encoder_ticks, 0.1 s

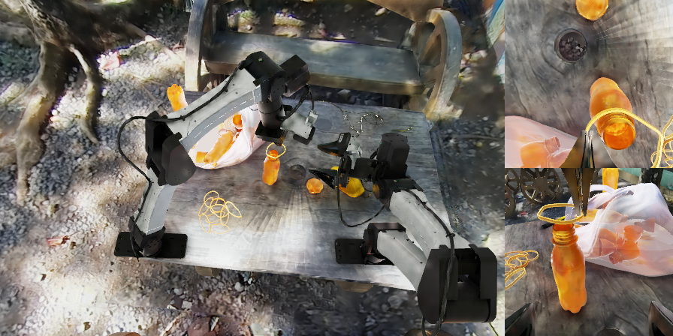R joints 3 51 16 5 -63 -26, 210 -148 163, 34 91 -22, 94 -35 -2, 76. L joints -51 122 128 -89 11 57, 243 -41 195, -7 -22 -97, -95 31 0, 3. Camera -189 11 878, 46 2 -89, 3 -100 -1
2083,2629,2234,2103,1326,1754,76,1471,3431,3499,1038,2174,2693,3

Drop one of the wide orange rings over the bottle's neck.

2083,2629,2234,2103,1326,1754,75,1478,3427,3458,1070,2176,2701,1
